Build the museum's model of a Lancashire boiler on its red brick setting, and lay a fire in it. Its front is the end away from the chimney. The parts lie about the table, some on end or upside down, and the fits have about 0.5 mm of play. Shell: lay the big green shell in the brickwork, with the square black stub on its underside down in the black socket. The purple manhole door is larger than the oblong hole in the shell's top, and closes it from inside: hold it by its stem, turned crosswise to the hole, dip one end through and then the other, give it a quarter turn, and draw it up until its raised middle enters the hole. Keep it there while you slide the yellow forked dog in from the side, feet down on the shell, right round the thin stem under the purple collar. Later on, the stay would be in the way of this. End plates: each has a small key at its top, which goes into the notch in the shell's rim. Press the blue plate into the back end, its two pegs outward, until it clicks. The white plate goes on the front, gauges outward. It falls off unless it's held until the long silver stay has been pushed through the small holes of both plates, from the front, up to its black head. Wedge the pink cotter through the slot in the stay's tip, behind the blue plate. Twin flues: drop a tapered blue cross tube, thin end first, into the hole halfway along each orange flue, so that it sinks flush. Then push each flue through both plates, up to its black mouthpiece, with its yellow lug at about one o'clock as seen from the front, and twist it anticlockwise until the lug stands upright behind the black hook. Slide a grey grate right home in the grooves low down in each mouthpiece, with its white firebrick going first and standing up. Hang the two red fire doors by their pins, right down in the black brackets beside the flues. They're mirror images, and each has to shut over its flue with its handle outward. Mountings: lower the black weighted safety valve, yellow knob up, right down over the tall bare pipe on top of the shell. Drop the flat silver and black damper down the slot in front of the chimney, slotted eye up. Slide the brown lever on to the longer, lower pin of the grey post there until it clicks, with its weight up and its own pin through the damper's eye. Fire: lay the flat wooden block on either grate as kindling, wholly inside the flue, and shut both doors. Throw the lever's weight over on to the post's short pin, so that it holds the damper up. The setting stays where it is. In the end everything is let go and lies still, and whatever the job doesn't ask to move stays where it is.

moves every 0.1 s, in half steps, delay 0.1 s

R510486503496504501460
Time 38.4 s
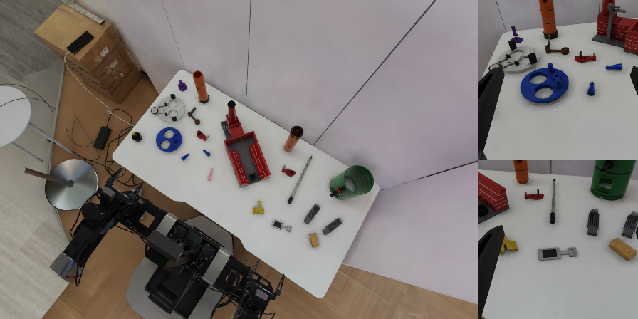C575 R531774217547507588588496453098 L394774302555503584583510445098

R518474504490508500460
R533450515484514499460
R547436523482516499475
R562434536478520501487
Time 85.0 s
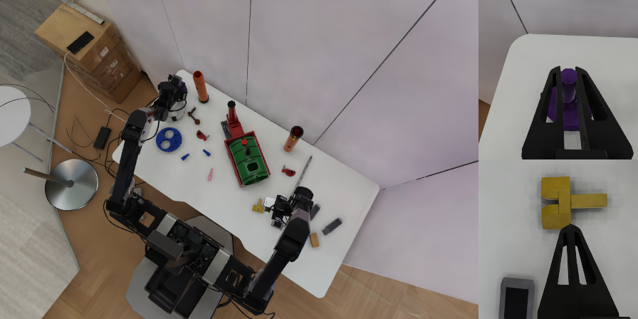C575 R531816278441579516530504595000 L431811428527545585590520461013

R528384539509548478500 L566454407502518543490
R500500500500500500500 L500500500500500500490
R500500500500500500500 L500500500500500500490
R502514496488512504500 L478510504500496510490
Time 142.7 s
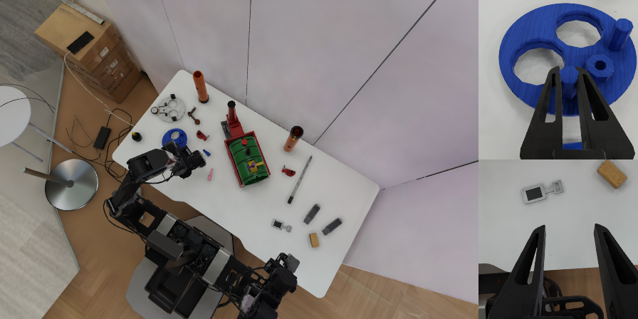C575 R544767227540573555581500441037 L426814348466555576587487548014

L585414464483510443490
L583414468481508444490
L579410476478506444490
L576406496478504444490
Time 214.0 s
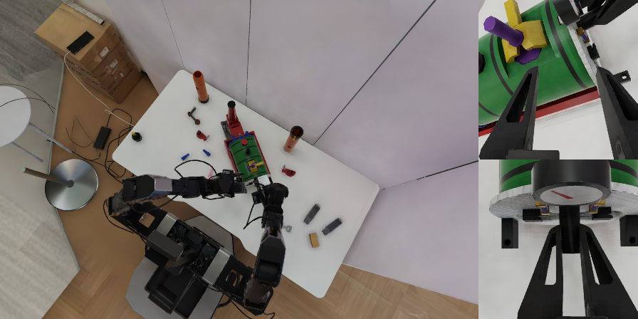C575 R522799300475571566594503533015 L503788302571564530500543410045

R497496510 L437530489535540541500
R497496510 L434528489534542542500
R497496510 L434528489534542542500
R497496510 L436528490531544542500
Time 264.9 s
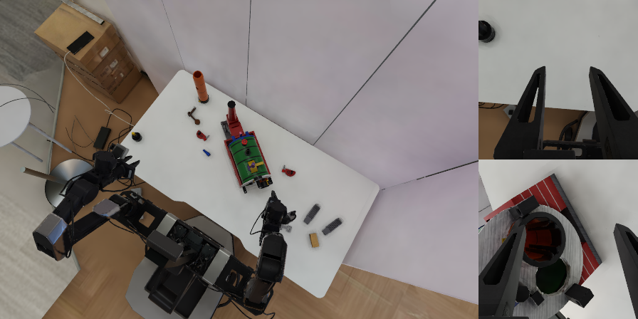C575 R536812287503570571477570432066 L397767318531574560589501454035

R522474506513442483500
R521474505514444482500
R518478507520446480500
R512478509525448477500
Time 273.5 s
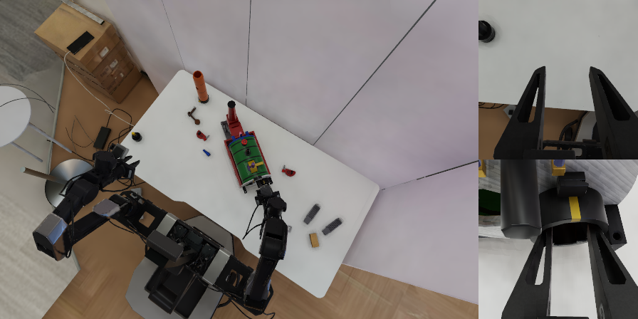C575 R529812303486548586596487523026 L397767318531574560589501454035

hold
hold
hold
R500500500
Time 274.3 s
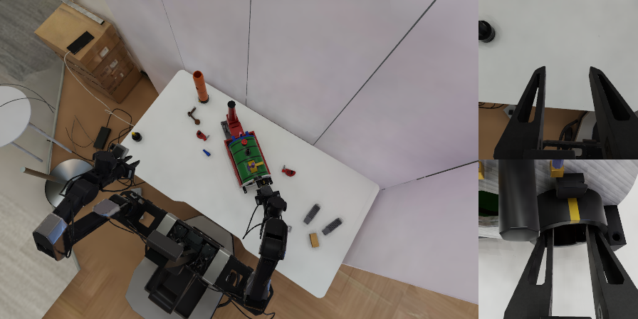C575 R529812303486549586597487523025 L397767318531574560589501454035

R505496486502500499500 L511496519503502500540
R510492473 L521492539504502499540
R527474455498510501500 L537486570508500497533
R542458446494518505500 L549480593511500494513
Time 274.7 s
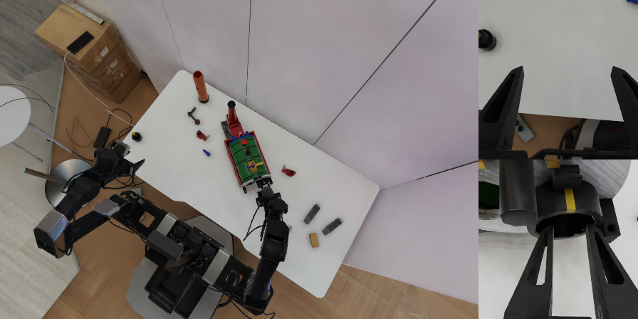C575 R530811300487549586597487522025 L400766322531572562589501454072

R554434442490528507500 L559480610514500495500
R562422442488534507500 L564486617514500495500
R555414440489534506500 L567496617514500492500
R551410438492534506500 L567502617514498492500
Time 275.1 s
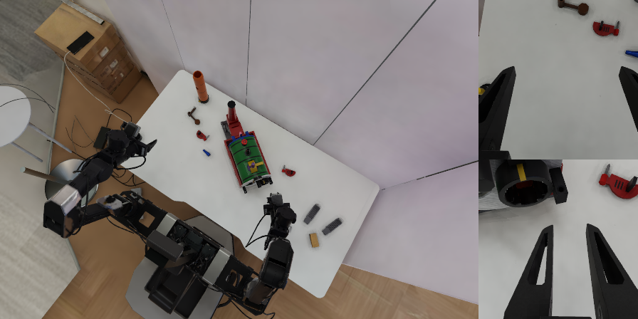C575 R540800288500556583600493505025 L411761343534563569589502454080

R541414430494534505500 L568510616515498494500
R535416422494534505500 L570516615515500494500
R523422413492532506500 L569526613514500492500
R518426407492532506500 L568534612516498491500
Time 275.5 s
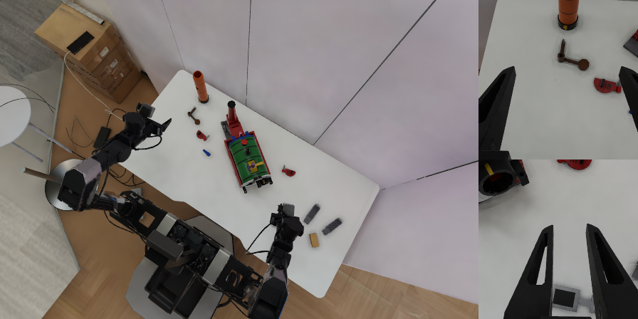C575 R548786274516562576598497482025 L423762366537552577589503455080

R509434401494530505500 L568544609516498491500
R503438396495530504500 L567554605514500492500
R492448389495530504500 L564564600516500491500
R486452386495530504500 L563570595516500491500
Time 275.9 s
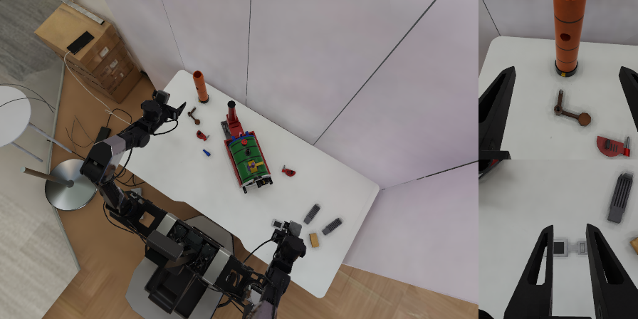C575 R549774254528568568592500462025 L436768386540539583590502456080

R480464388494528502500 L557580587513498491500
R476470393494528502500 L553580582513498491500
R479480421497520502500 L538564559509500496500
R485486449500512500500 L526546538506500498500
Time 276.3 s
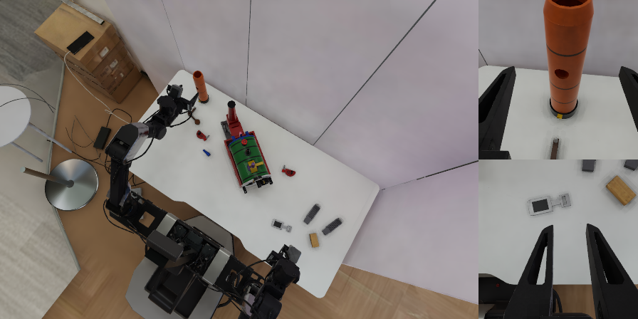C575 R545768232538572558584500445025 L446781403541528587590501457080

R493496473500508500500 L513514521
R497502485 L509492513
R498502494 L505490506
L502496503
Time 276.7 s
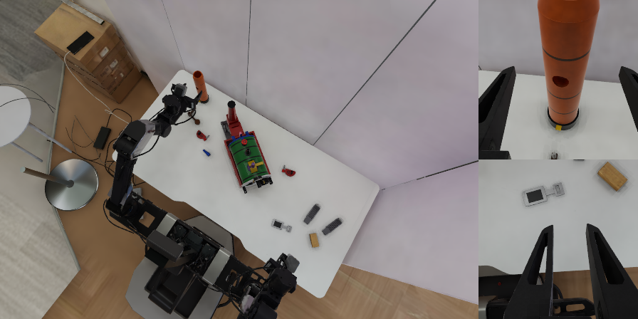C575 R544767227541572556581500441025 L448784407541526587590501457080

hold
hold
hold
L506502515502500499489
L510504530502500499489
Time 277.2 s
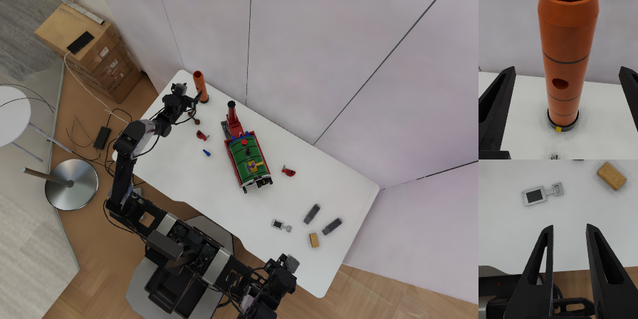C575 R544767227541572556581500441025 L448784407541526587590501457078

L514510539500500500493
L517520540
L516516535
L513512531
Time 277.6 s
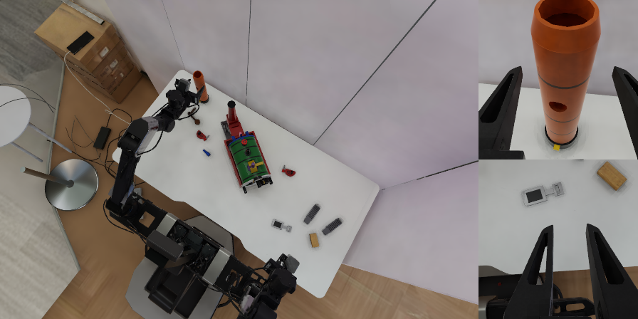C575 R544767227541572556581500441025 L452785413542525587590500457070

L509510526
L509508523
L506508515
L503506510
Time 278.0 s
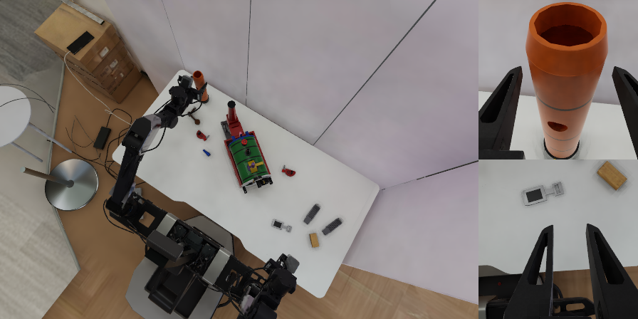C575 R544767227541572556581500441025 L454786418542525587590500457070

L502506506
L500504503
L498504501
L498504501
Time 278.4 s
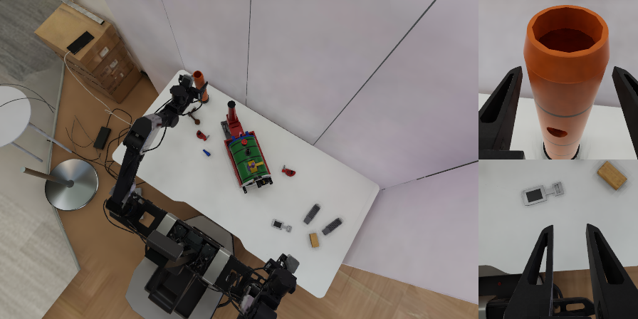C575 R544767227541572556581500441025 L455786419542525587590500457070

L498504501
L498504501
hold
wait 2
L500500500500502500460
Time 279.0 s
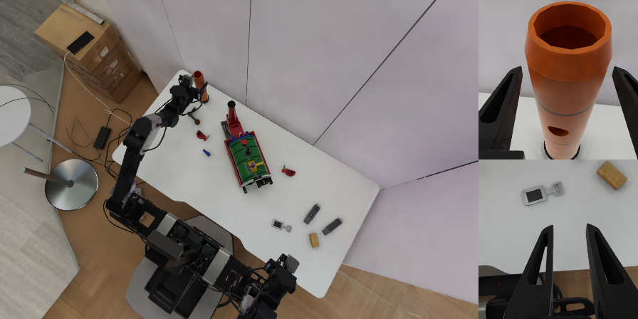C575 R544767227541572556581500441025 L454787419542525587590500457070

L500500500500502500460
L498500501500500500460
L500500500500500500460
L500500500500500500460
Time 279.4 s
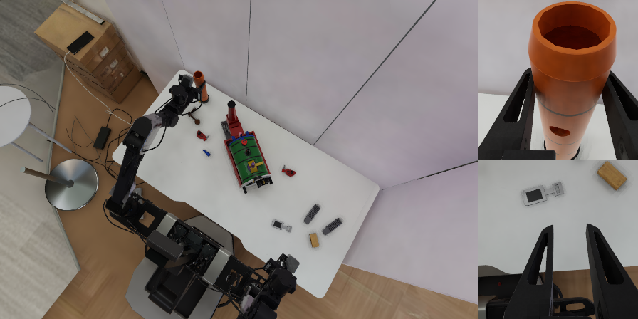C575 R544767227541572556581500441025 L455787419542525587590500456048

L500500500500500500460
hold
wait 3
R506490518504506505540 L503480498502500499490
R513482535510510507540 L508460494503502498490
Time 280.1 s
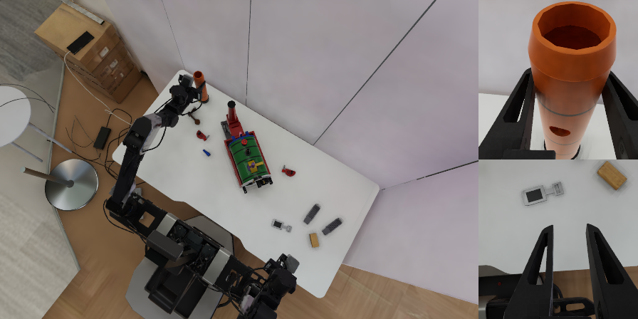C575 R544767227541572556580501440031 L455787419542525587590500456048

R518466569522516509536 L518438484499506496490
R518454589531524512516 L527416475500508493490
R507448607537522517506 L535390467503510490490
R496448612541522519500 L542382456502514489490
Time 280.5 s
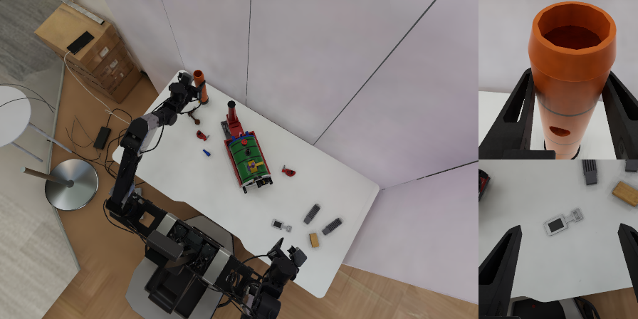C575 R547761240544566561569519430072 L456780416544529585589499454048

R483450615541520522500 L541388448500514490490
R472452613542518524500 L537390445500514490490
R460456611543516528500 L535394439499514488490
R451458608544514530500 L534396435499514488490
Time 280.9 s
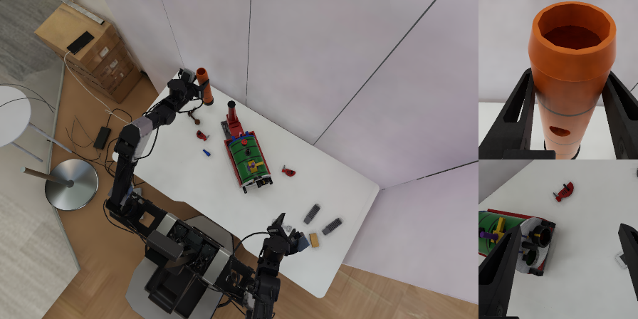C575 R544751260545554571550551430072 L462764407552530580585493447048

R438462605543512531500 L529400429499516488490
R429464599542510534500 L528402427496516488490
R417468593542508536500 L523404423495514486490
R414470589541508539500 L523406421497514485490
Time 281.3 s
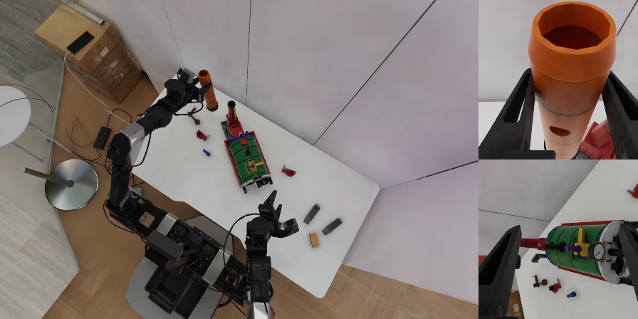C575 R533744279543541581526580446072 L467750395561531573579485440048

R405476583541506542500 L523412413493514480490
R401478578539504543500 L523420413488514477490
R399484572536502543500 L527436415483512470490
R401486568534502542500 L531450417478508467490
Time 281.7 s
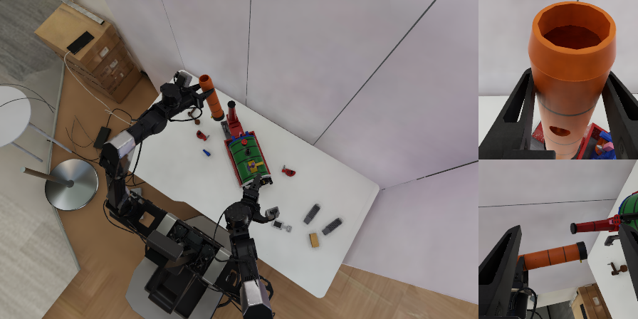C575 R516739294538528588496596471073 L472737380570529565571469437048

R429494552523500531500 L534470425475508463490
R456500538513498518500 L536480431474508462490
R485496521508500507500 L531490437473506463490
R498488511505500504500 L532494439470506463490
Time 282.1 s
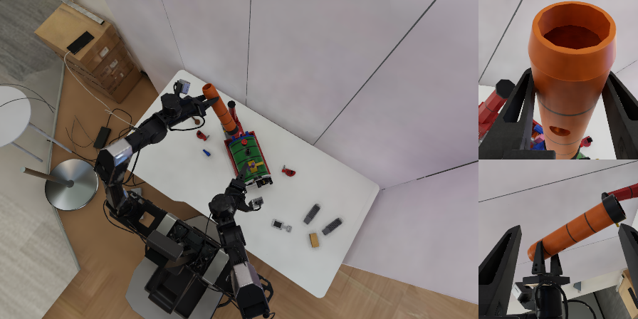C575 R505739303533523591478596484073 L478733368578522558558441444048

R504488505 L529494439470506463490
R502492503 L525494439470506463490
L522494439468508464490
L519494439468510464490
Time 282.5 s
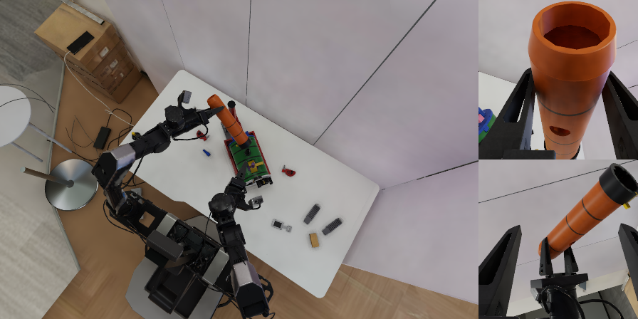C575 R505737304533522592477596486073 L483735358584515552539417461048

L515494437467510465490
L514494435468510467490
L511494437469510468490
L506494441470510470490
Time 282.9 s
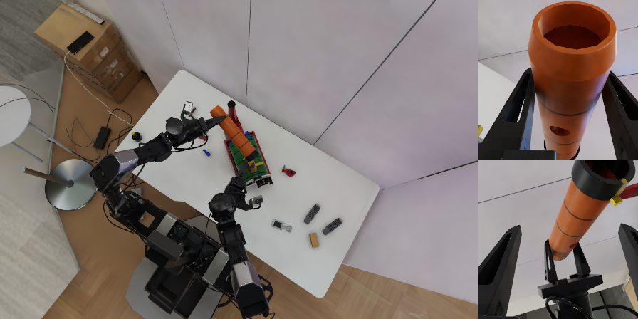C575 R505737304533521592477596486073 L487736347589507545517403482048

L504496458479508481490
L503496470489506488490
L501492484494504492490
L499492488496502495490
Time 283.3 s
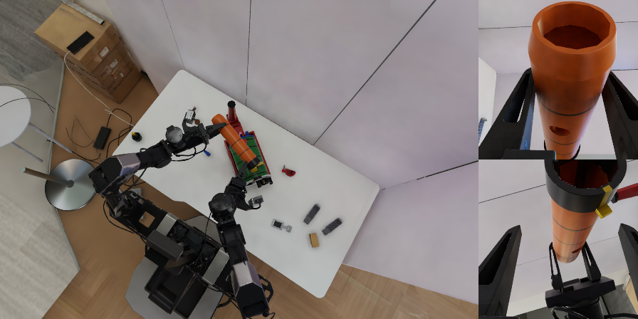C575 R505737304533521592477596486073 L488738341591504541506400496048

L500488493
L500488493
L500486493
L498484494501502494490
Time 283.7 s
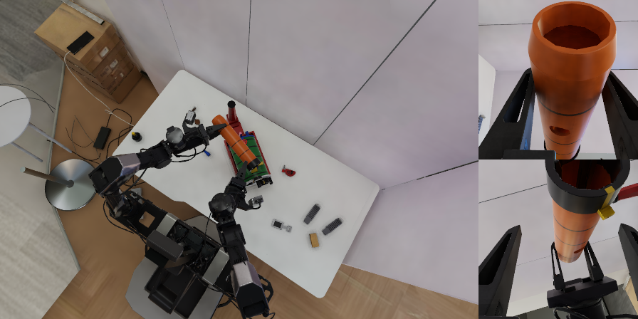C575 R505737304533521592477596486073 L488739341591504541506400497048

L499486496
L499492498
hold
hold
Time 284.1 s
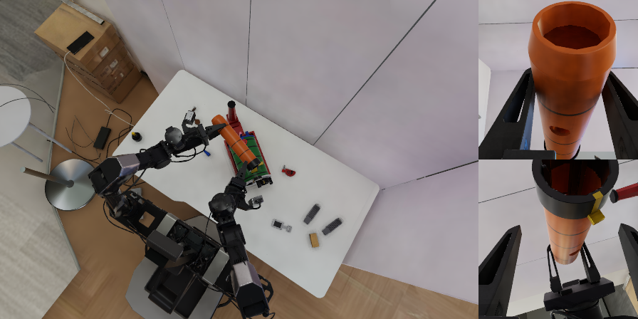C575 R505737304533521592477596486073 L488737340592502540504400497048

R506508518
R511514534
R511514532500502500500
R510512527
R509506526
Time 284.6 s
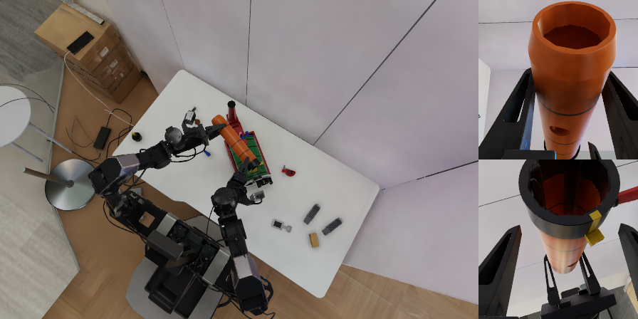C575 R506739309533522592476596486073 L488737340592502540504400497048

R511502524
R508504521
R506506515
R505504514
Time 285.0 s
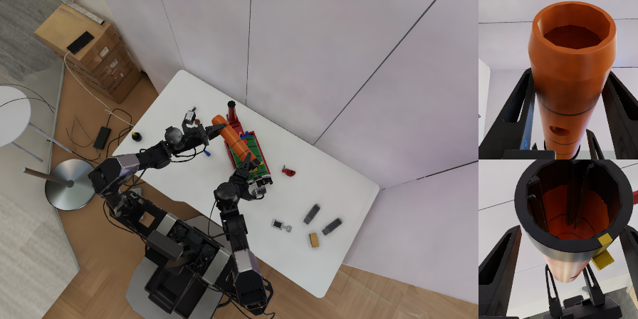C575 R508739313533521592475596487073 L488737340592502540504400497048

R503502515
R503504515
R506504515
R504502509
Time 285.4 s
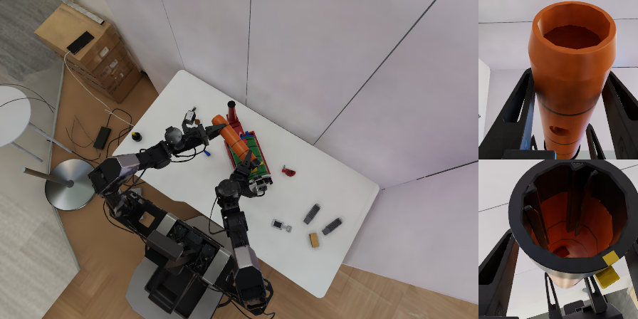C575 R508740316533521592475596487073 L488737340592502540504400497048

R502500503
R498500501
hold
hold
R500502500500500500460
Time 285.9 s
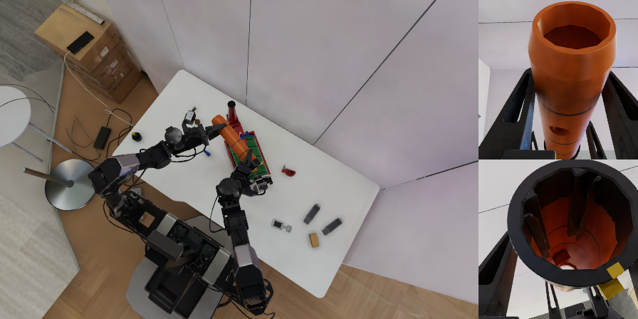C575 R509740316534521592475596487073 L488737340592502540504400497048

R500502500500500500460
R500502500500500500460
R500500500500500500460
R500500500500500500460
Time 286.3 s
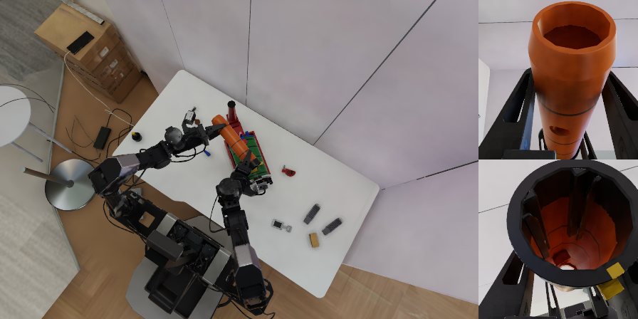C575 R509740317533521592475596487048 L488737340592502540504400497048

R500502500500500500460
hold
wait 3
L500500500500500500514
L500500500500500500514
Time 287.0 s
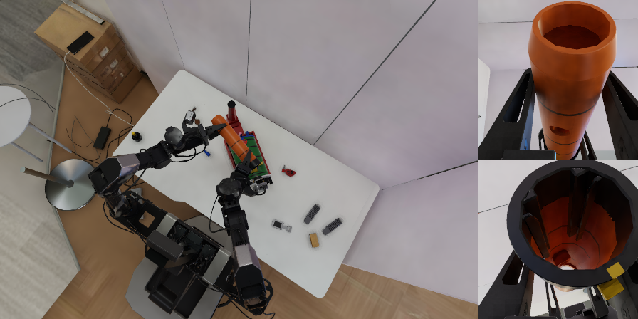C575 R509740317533521592475596487048 L488737340592502540504400497048

L500500500500500500512
L500506500
L500504500
L500504500
